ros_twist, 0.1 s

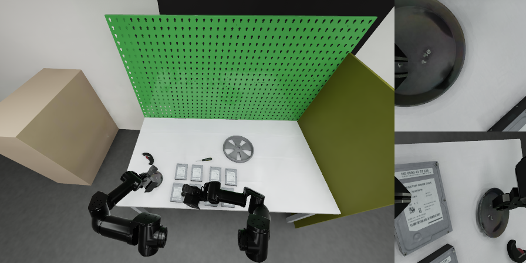R 298 143 78, 22 70 -68, 96 -29 1, 0. L 396 396 37, 26 -20 -94, -60 -80 1, 12. Camera -51 15 1299, 62 3 -79, 4 -100 0

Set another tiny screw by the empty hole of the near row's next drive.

right_twist: {linear: {x: 0.000, y: 0.000, z: 0.000}, angular: {x: 0.00, y: 0.00, z: 0.00}}
right_gripper: {position: 0.000}
left_twist: {linear: {x: 0.005, y: -0.009, z: -0.043}, angular: {x: 0.00, y: 0.00, z: 0.00}}
left_gripper: {position: 0.012}
